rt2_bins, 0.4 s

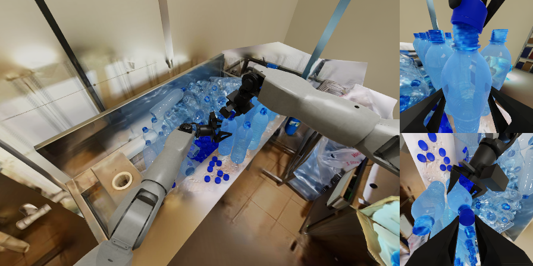R 714 -92 296, 28 17 -94, 69 65 33, 31. L 719 -84 185, 14 -99 -8, -99 -14 -1, 72. Base. Head 0 49. Camera 158 61 774, 67 -1 -74, -1 -100 0

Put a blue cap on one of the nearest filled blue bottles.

0 130 134 126 130 147 90 255 128 128 130 128 128 128 166 128 128 128 128 128
